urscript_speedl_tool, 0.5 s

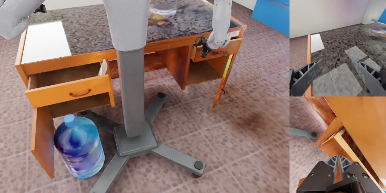R 384 696 1158, -5 72 69, 45 -60 66, 0. L -567 413 1075, 7 59 80, 100 0 -9, 83. Camera 596, 0 69 72, 100 0 0

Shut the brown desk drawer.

speedl(in_tool([0.027, 0.021, 0.031, 0.00, 0.00, 0.00]), a=5) # right
rq_move(255) # right
speedl(in_tool([0.000, 0.000, 0.000, 0.00, 0.00, 0.00]), a=5) # left
rq_move(0) # left
